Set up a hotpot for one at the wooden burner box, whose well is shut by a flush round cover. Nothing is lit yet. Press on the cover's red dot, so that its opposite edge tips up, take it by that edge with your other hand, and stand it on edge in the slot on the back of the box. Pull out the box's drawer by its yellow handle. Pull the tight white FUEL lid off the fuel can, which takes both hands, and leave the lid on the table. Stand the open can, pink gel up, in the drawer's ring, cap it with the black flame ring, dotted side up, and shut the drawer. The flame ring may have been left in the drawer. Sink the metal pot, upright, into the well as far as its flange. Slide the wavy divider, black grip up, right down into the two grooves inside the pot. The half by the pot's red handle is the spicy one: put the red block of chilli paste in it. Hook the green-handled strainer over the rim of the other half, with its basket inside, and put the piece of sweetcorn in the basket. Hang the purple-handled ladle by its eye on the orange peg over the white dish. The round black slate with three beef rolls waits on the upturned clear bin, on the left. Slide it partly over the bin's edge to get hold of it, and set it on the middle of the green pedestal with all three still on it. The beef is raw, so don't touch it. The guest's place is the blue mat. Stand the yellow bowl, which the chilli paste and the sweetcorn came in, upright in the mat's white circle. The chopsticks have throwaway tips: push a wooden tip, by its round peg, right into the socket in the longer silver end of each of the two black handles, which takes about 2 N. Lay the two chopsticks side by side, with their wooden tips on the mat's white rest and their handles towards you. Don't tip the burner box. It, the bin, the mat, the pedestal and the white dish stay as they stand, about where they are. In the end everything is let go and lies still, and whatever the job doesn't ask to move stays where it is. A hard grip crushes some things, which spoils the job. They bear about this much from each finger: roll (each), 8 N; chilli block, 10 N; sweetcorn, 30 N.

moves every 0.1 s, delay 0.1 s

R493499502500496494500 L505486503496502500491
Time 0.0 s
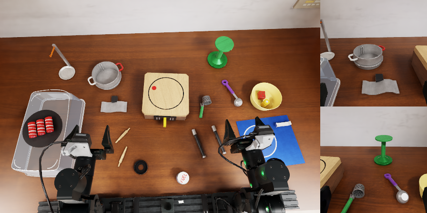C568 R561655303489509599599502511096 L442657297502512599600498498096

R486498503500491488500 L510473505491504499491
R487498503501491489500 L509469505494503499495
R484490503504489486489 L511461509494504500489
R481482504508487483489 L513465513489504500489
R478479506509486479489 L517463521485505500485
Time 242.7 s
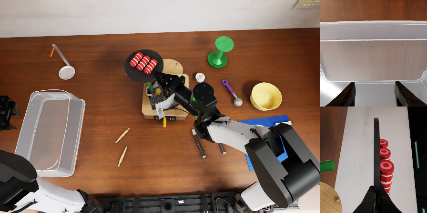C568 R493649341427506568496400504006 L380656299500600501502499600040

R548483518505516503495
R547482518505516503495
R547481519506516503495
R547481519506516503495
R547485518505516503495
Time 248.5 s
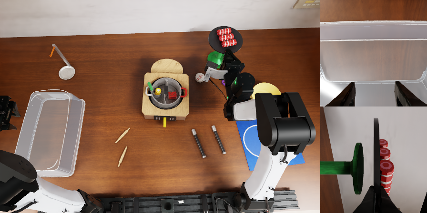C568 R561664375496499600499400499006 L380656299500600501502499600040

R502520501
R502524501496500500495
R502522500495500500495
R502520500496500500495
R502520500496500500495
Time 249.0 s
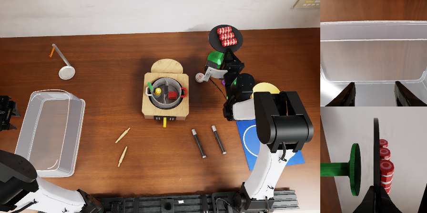C568 R561663376496496600500400496006 L380656299500600501502499600040

R502520500496500500495
R501517499496500500495
R501510499
R500504499
R500504499
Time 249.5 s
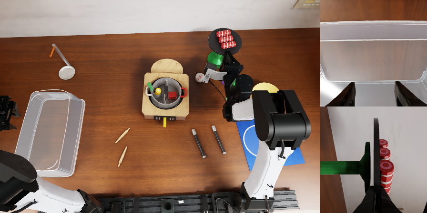C568 R561668376496499600500400499006 L380656299500600501502499600040

R500503499
R500503499
R500502499
R500502499
R500502499
R500502499
R500502499
R500502499
R500502499
R500502499
R500502499
R500502499
R500502499
R500502499
R500502499
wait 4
R500500500500500500540
R500500500500500500540
R500500500500500500537
R500500500500500500514
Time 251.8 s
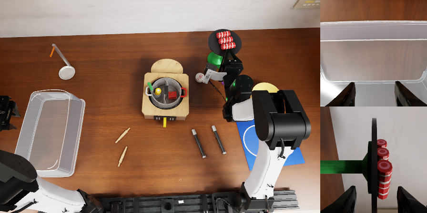C568 R562668376496500600500400500048 L380656299500600501502499600040

R500500500500500500507
hold
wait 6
R500503489498500500500
R501506478497500500500
R501503471
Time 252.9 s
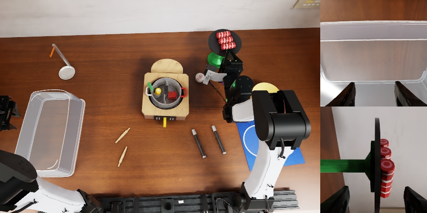C568 R562671374496502600500400502058 L380656299500600501502499600040

R502490471501501501500
R502473478503504505500
R502464483503506509500
R503465489500509513492
R504473492496510515492
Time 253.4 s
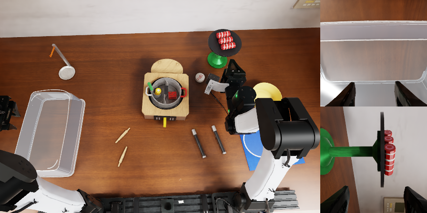C568 R563669364500506600504400506056 L380656299500600501502499600040

R504483493492510516500
R507487493491511516500
R507488493490511516500
R505487495491510517500
R501482498492510517494
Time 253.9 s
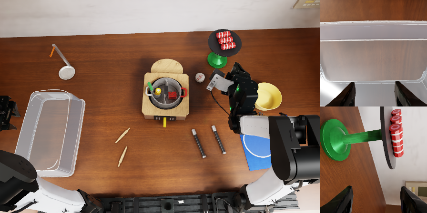C568 R567671359510529595524406526051 L380656299500600501502499600040

R499478502493509517494
R499478502493509517500
R499480502493509517500
R500484501492510516500
R502487502491511516500
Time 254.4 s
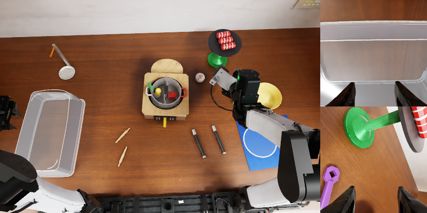C568 R568675355514554583545422543045 L380656299500600501502499600040

R503486501491511516494
R502484502492510516494
R504484501492510516500
R502485501491510516500
R501488501490510517500
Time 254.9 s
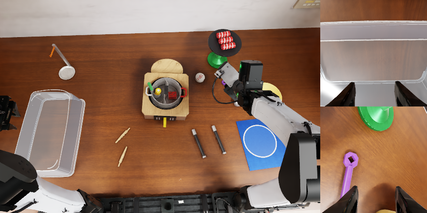C568 R570678351514573567562441551040 L380656299500600501502499600040

R500492501490509517500
R500498500488509517493
R499501498487509517493
R499500499487509517500
R499499499488509517500
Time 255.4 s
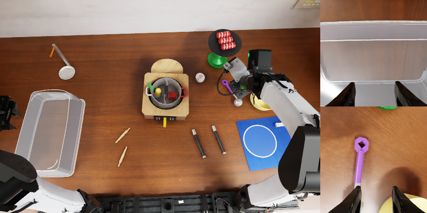C568 R573679346507589545580468550033 L380656299500600501502499600040

R499500501489509517500
R498502503489508517500
R496504503492506513500
R493505502495503509500
R492504500496501506500
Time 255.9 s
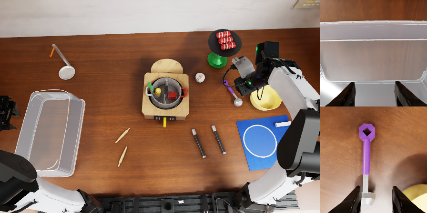C568 R575683344496596528590491543033 L380656299500600501502499600040

R493502500497500505500
R494502500497500504500
R495502500497500504500
R496503500497500504500
R496501501498500503500
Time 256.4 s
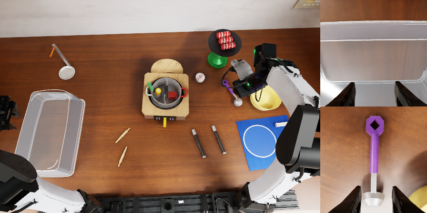C568 R574685342493597523591497542033 L380656299500600501502499600040

R496498502
R496496504
R497496504
R497496504
R497497503
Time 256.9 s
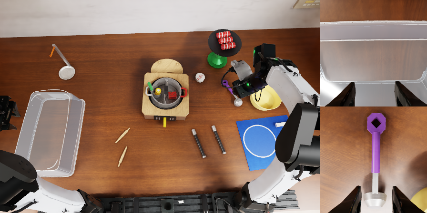C568 R574686342492598521591499541033 L380656299500600501502499600040

R498498502
R498499501
hold
hold
hold
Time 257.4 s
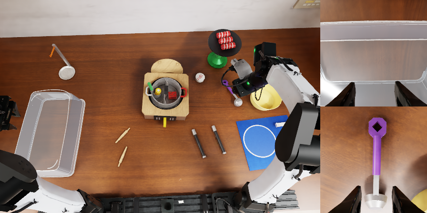C568 R573686342491597521591500541033 L380656299500600501502499600040

R498509499
R497517498499499500500
R497519497
R497522495
R498521495
R498520496498501500500
R498518495
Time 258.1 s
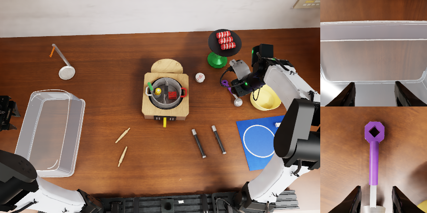C568 R573690345491597522591499541033 L380656299500600501502499600040

R498517495
R498516496
R498517496499501500500
R498516497
R498514495
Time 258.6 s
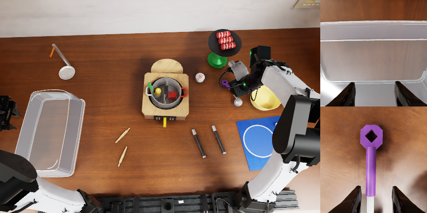C568 R573694346491597523591499541033 L380656299500600501502499600040

R498512493
R498510493
R498509493
R498509493
R498507494
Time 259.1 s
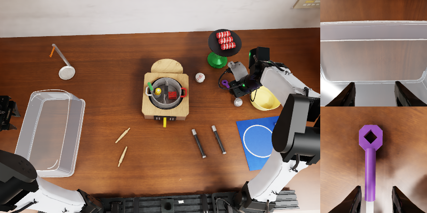C568 R573695346491597522591499541033 L380656299500600501502499600040

R498504496
R498502498
hold
hold
hold
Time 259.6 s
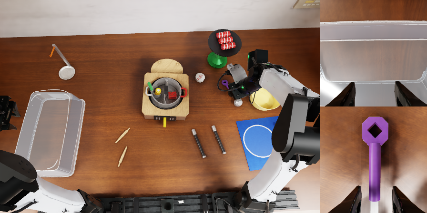C568 R573697344490597521592500540033 L380656299500600501502499600040

hold
hold
R501499500500500500467
R501499501500500500467
R501499501500500500490
R501499501500500500490
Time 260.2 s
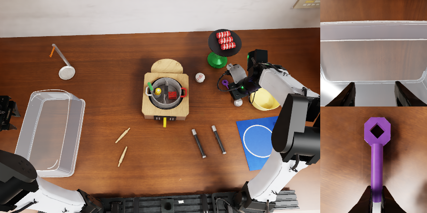C568 R573697344490597521592500540011 L380656299500600501502499600040

R501499501500500500490
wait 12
R500485505503500500490 L509496503504505500500
R499470509505500501490 L518492507508509499500
R498461512507500501490 L525488508511512498500
R487455510509497505490 L526482510513514499500
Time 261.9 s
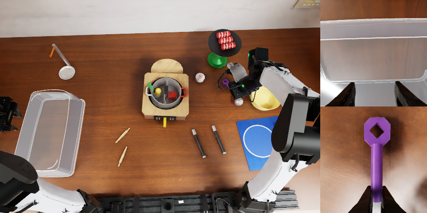C568 R573695345490597520592501540011 L382657299501600502504498600040

R476451505509494508490 L527481512514515499500
R467448502510491511490 L527483513514516499500
R471458503509492509490 L522489511511513499500
R468460501509490510490 L522488511511513499500
R464461498508489512490 L524487511512514499500
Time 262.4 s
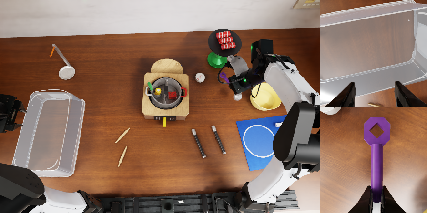C568 R566683346482595524589506545011 L388652302502599516517484597040

R458457496509487514490 L527485512513516499500
R466462500509490511490 L522487509511513499500
R466460500509490511490 L522487510511513499500
R463459499509489512490 L523487510512514499500
R457455498510488514490 L527485512513516499500
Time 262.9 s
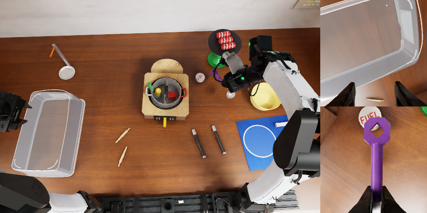C568 R556675344468591524583515554011 L393649304505596527528473592040

R454451499512487516490 L529482512514517499500
R454450499512486517490 L530482512515517499500
R455451498512486516490 L529483512515517499500
R454453496511486516490 L530483512515517498500
R453453493510486517490 L530483512515518498500
